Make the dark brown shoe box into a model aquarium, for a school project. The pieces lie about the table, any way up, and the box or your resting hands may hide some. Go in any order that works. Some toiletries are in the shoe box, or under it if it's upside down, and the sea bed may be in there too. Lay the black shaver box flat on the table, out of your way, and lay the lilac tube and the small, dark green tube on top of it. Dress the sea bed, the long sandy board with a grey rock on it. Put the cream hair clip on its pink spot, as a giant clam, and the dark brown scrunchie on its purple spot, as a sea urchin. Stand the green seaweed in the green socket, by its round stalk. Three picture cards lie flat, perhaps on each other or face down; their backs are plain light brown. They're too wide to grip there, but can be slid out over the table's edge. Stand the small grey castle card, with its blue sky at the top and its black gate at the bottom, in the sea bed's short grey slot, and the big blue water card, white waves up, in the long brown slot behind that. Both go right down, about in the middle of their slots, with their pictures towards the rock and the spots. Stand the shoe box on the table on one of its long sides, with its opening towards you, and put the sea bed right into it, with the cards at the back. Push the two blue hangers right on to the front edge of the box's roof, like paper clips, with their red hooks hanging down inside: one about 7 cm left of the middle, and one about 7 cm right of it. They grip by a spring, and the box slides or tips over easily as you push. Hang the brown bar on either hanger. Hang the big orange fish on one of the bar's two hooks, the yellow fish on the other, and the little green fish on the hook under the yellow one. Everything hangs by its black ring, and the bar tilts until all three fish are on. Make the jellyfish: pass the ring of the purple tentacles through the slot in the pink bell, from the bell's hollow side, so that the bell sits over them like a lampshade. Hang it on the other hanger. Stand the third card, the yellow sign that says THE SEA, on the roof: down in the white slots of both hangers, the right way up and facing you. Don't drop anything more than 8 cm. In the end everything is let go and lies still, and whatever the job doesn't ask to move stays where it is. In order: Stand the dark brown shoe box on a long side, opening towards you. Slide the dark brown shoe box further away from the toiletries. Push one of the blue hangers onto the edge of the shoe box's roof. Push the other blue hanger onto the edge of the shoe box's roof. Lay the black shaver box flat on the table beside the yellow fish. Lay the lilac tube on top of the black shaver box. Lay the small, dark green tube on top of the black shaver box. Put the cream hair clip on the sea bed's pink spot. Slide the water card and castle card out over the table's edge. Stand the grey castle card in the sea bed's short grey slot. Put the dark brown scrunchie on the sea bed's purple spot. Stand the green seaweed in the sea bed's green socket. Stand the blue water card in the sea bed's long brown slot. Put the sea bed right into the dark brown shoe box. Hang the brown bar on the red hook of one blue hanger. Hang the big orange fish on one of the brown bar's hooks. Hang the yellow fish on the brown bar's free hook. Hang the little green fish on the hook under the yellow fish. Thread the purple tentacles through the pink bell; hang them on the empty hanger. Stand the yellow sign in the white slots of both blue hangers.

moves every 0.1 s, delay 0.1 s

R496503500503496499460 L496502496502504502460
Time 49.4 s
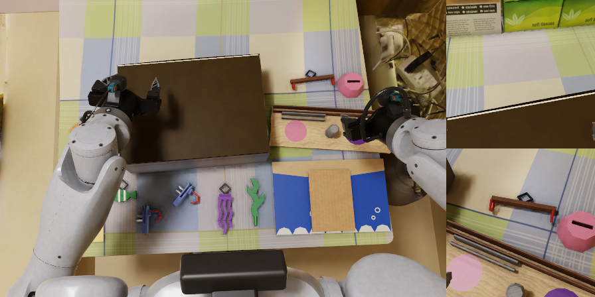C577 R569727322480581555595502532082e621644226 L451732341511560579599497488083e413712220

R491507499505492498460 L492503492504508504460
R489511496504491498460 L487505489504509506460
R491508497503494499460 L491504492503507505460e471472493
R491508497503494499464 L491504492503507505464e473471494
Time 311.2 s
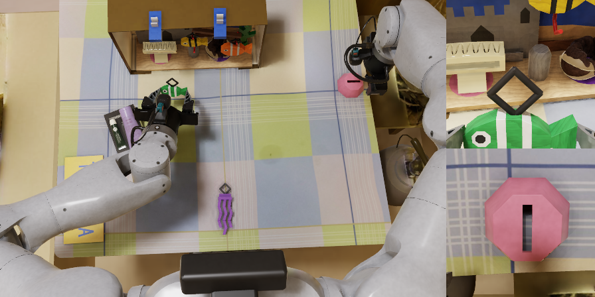C577 R586766354500600500499500600081e586656292 L469755344509552585600498491061e400694251

L513507518509501499490
L515504522512501499490
L515508519510501499490
L508505510505501499490
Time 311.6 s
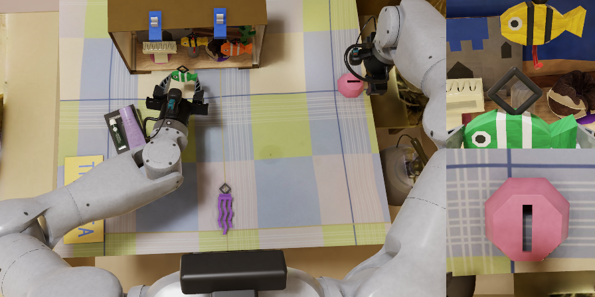C577 R586766354500600500499500600081e586656292 L475757353511537592599499489061e407699255

L506504508504501500490
L507503511506501500490
L508504510506501499490
L507503508505500499490
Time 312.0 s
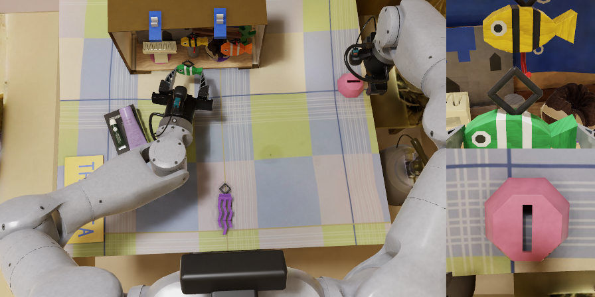C577 R586766354500600500499500600081e586656292 L477759357512530595599499488061e411703257

L505503506503500500490
L505502505503500500490
L505501505503501500490
L505502505503501500490
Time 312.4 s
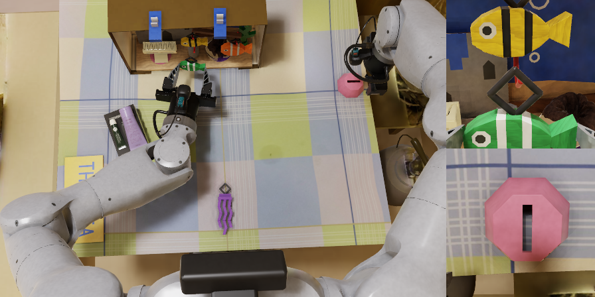C577 R586766354500600500499500600081e586656292 L479760360512525596599500487061e415705258

L504501506503500500490
L503500503
L502499501
hold
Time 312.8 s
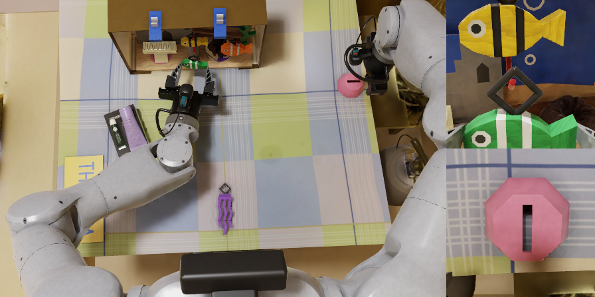C577 R586766354500600500499500600081e586656292 L480760361512523597599500487061e417706259

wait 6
L500502502499501500490
L500504503498502500490
L498503507
L497501510
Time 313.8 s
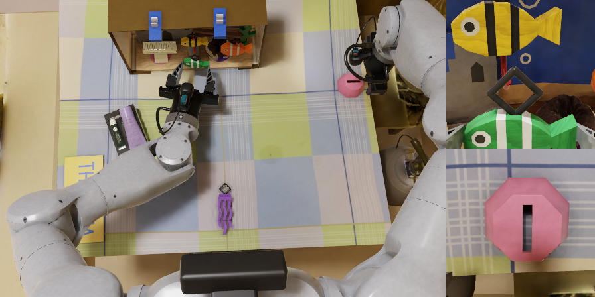C577 R586766354500600500499500600081e586656292 L481761362514523596599500485061e417705259

L499502511
L500504511
L499505510
L499505510
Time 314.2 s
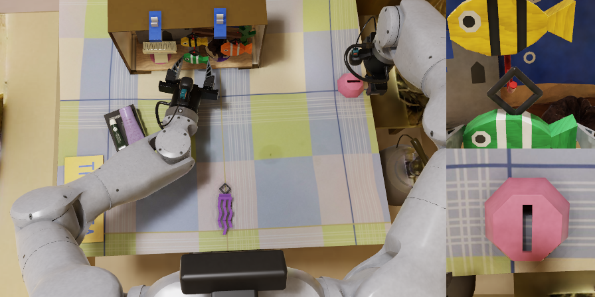C577 R586766354500600500499500600081e586656292 L481763366515524596599500485061e419706261

L501507507
L503508503
L504508501
L504508500
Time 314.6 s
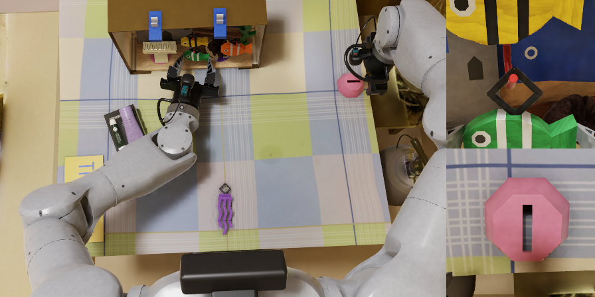C577 R586766354500600500499500600081e586656292 L481765369514523596599500485061e422707262

L503508500
L503508500
L503507500
L503505499
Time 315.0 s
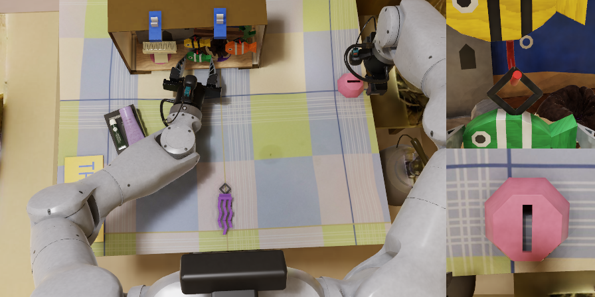C577 R586766354500600500499500600081e586656292 L483768369514524596599500486061e425708263

L501503499
L500502499
hold
hold
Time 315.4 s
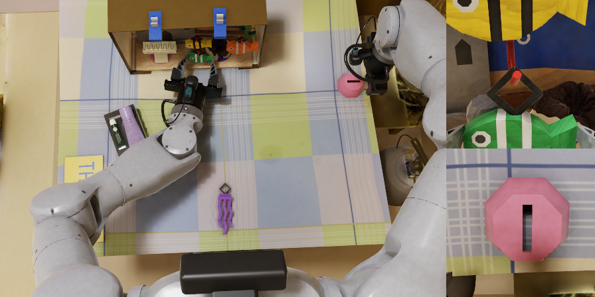C577 R586766354500600500499500600081e586656292 L483769369514524596599500486061e426708263

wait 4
L500500500500500500514
L500500500500500500512
L500500500500500500509
hold
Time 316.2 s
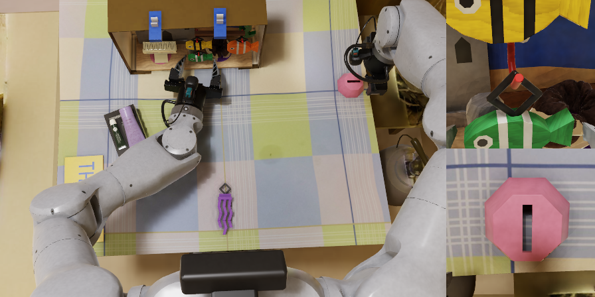C577 R586766354500600500499500600081e586656292 L483769369514524596599500485071e426708263

hold
hold
L498498490
L497495481
L498497471496500501500
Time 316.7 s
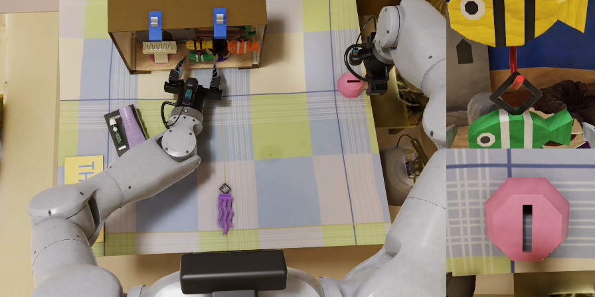C577 R586766354500600500499500600081e586656292 L483768366514523596599500486072e424708262

L500498465492501502500
L501497468492501501500
L502499469490501502477
L504500466487501503477
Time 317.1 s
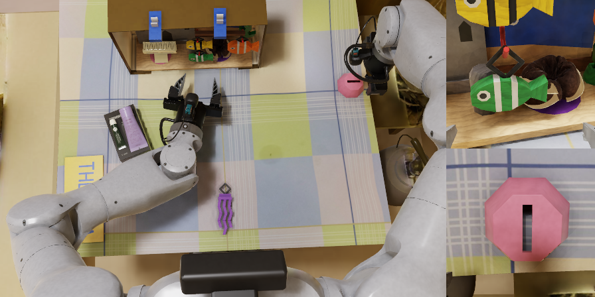C577 R586766354500600500499500600081e586656292 L483767354514534593599501485066e416706257

L505499470489501503488
L504498470489501503500
L504500466486501503500
L505498471489502502500
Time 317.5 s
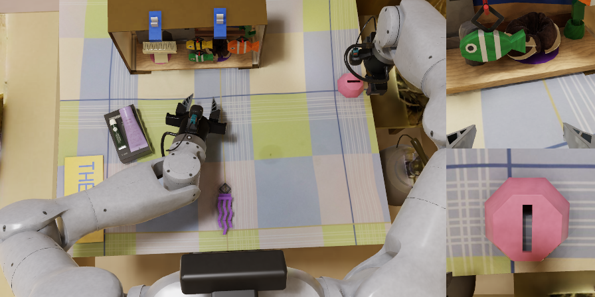C577 R586766354500600500499500600081e586656292 L485768340513551585599502483049e411704255

L504497473490501502500
L503499468487501504500
L505498472489501503500
L505497473489501502500
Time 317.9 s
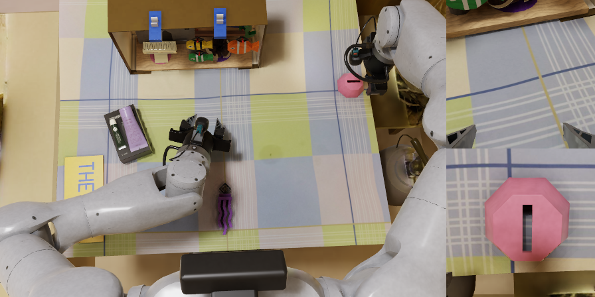C577 R586766354500600500499500600081e586656292 L488768327513566574598503481049e409702254

L505498467487501503500
L505496473490501502500
L506497472489501502500
L505499468487501504500
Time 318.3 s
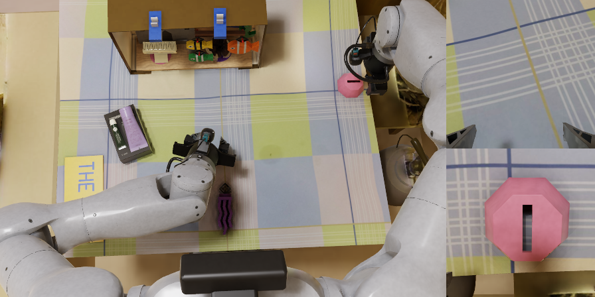C577 R586766354500600500499500600081e586656292 L490768315511578561598503479049e409702253

L506497473490502502500
L506497472490502502500
L504498467487501504500
L507497473489501502500
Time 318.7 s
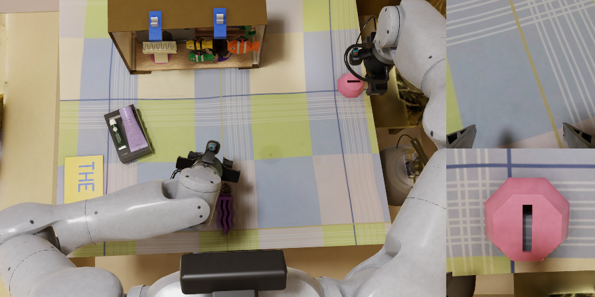C577 R586766354500600500499500600081e586656292 L491769302508589546597503477049e411704254

L507497474490501502500
L505499468487501503500
L506498472489502502500
L505497473490502503500e507494518
